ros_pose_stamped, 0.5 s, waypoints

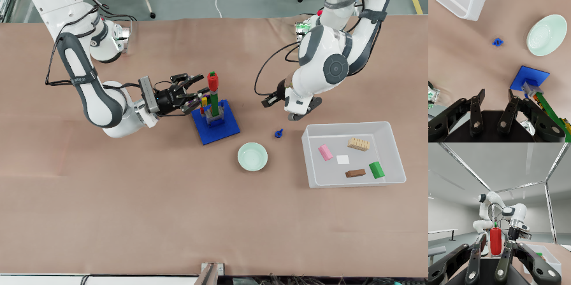R 420 -10 337, -33 91 25, 94 34 0, 46. L 380 230 178, -31 -27 -91, 62 -79 2, 60. Camera 871 50 1022, -35 -4 -94, 0 100 -4
right_pose: {position: {x: 0.4200, y: -0.0105, z: 0.3374}, orientation: {x: -0.352, y: -0.501, z: -0.455, w: 0.647}}
right_gripper: {position: 0.0458}
left_pose: {position: {x: 0.3801, y: 0.2302, z: 0.1779}, orientation: {x: 0.925, y: 0.318, z: -0.194, w: 0.078}}
left_gripper: {position: 0.0595}

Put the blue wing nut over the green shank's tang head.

right_pose: {position: {x: 0.4175, y: -0.0130, z: 0.3342}, orientation: {x: -0.351, y: -0.500, z: -0.454, w: 0.649}}
right_gripper: {position: 0.0456}
left_pose: {position: {x: 0.4389, y: 0.2702, z: 0.1038}, orientation: {x: 0.918, y: 0.395, z: -0.023, w: -0.002}}
